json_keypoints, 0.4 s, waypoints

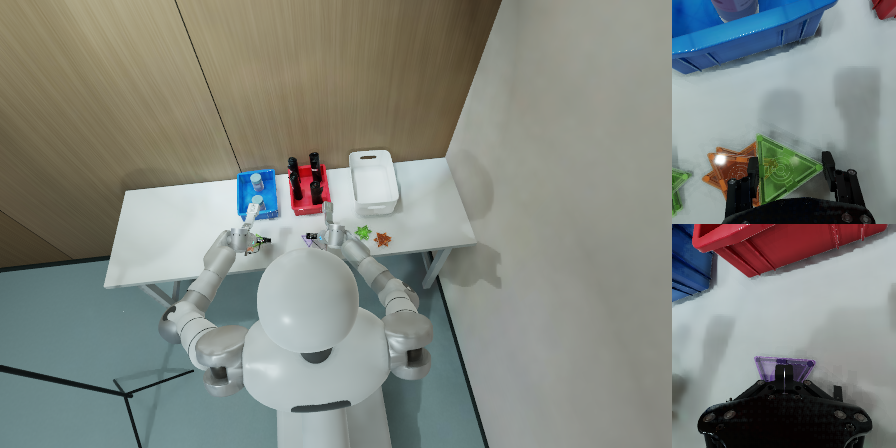R 592 23 18, 47 41 -78, 4 -90 -44, 0. L 583 241 45, 48 -12 -87, -17 -98 4, 59. Camera -185 -44 1385, 52 -3 -85, -8 -100 -2
{"right": {"points": [535.6, -25.8, 112.5, 591.6, 31.9, 22.9, 592.3, 14.0, 14.1]}, "left": {"points": [525.9, 255.3, 149.3, 576.0, 202.3, 46.1, 589.9, 280.3, 43.2]}}

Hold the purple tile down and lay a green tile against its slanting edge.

{"right": {"points": [536.2, -27.4, 112.5, 592.2, 29.8, 22.6, 593.0, 11.9, 13.9]}, "left": {"points": [519.7, 144.2, 149.7, 554.3, 78.0, 48.6, 587.0, 145.3, 43.6]}}
